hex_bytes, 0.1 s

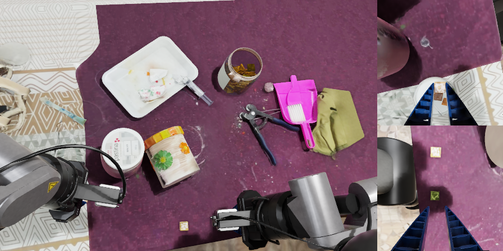R 251 810 27, -26 97 -3, -11 0 99, 27. L -105 810 76, 25 97 -3, -11 0 -99, 19. Camera 859, 16 94 30, 99 -17 0

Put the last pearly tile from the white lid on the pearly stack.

6DF85E7928247F3767BA992684483E80B7FC7BDE3F
